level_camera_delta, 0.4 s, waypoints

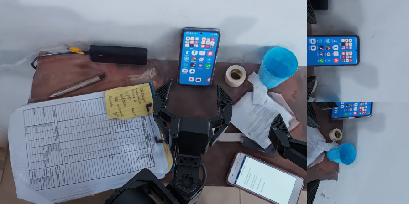R 278 629 196, -6 59 80, 100 0 8, 95. L 89 686 285, 14 24 96, 99 -2 -14, 95. Camera 775, 0 95 32, 100 0 0

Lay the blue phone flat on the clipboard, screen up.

R498499501500500501500 L507511535510492500500
